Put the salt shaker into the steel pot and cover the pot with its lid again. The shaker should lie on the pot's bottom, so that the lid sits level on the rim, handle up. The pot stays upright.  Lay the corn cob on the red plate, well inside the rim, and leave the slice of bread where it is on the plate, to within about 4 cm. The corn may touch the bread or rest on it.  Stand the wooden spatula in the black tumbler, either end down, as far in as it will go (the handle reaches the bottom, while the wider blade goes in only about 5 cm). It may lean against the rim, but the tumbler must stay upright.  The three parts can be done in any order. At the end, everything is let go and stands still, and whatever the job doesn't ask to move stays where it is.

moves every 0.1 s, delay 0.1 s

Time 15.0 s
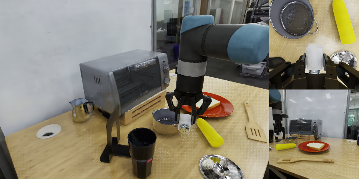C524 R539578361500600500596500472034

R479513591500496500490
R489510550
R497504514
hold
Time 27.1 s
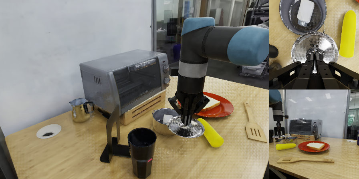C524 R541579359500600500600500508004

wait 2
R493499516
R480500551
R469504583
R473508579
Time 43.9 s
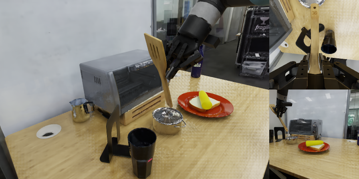C524 R519537356444580477558518421019

R448470435481500505490
R460475444484499503490
R472480457487499501490
R484488473492499500490
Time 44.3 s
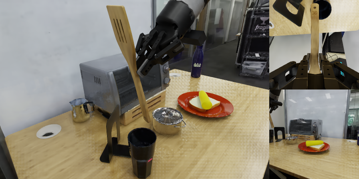C524 R501526334440569460558503418019

R493495488496500500490
R498499497
hold
hold
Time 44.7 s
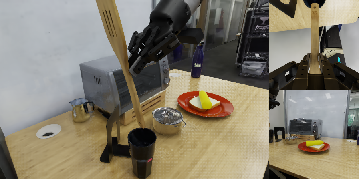C524 R498524329440567456558499419019

hold
R500506501
R501512501
R501517501
R501517501
R501517501
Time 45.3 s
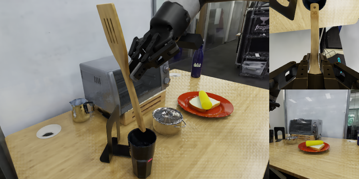C524 R499528329440567456558499419019

R501518501
R501513501
R501513501
R501514501
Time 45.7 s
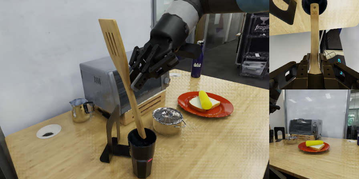C524 R499533329440567456558499419019

R501518501
R501518501
R501518501
R501519500
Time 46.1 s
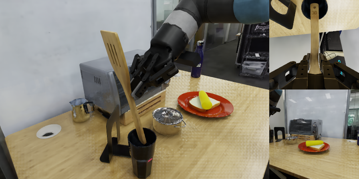C524 R499539329440567456558499419019

R501514500
R501513500
R501514501
R501518501
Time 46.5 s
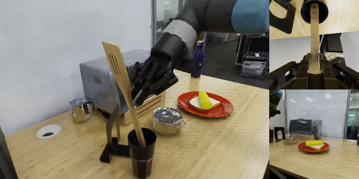C524 R499544329440567456558499419019

R501518501
R501518501
R502518501
R502514501
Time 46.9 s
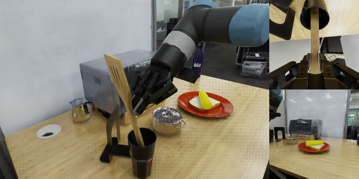C524 R499550329440567456558499419019

R501513500
R501515500
R501518500
R501518501
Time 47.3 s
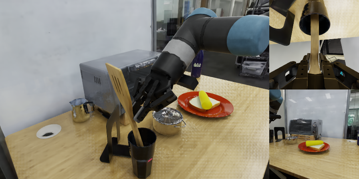C524 R500554330440567456558499419019

R501518501
R502518501
R502513500
R501509500
